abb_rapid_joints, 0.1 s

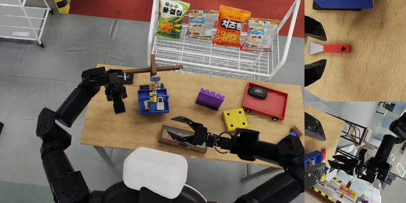R joints 95 -125 -42 -96 -33 -50 -9, 378 -47 173, 27 96 -10, 89 -21 41, 51. L joints -61 36 -59 -69 -42 -43 -80, 533 221 64, 13 4 -99, -31 95 0, 47. Camera -8 16 1328, 39 2 -92, 9 -100 2
T_ROB_R: MoveAbsJ [95.1,-124.6,-42.0,-95.7,-32.7,-50.0,-8.6], vmax, fine, tool0;
T_ROB_R: g_MoveTo 51.5;
T_ROB_L: MoveAbsJ [-61.4,35.7,-59.2,-69.0,-41.7,-42.9,-80.5], vmax, fine, tool0;
T_ROB_L: g_MoveTo 47.0;

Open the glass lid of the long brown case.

T_ROB_R: MoveAbsJ [101.7,-126.9,-48.7,-83.3,-14.0,-58.2,-19.8], vmax, fine, tool0;
T_ROB_R: g_MoveTo 52.6;
T_ROB_L: g_MoveTo 47.7;
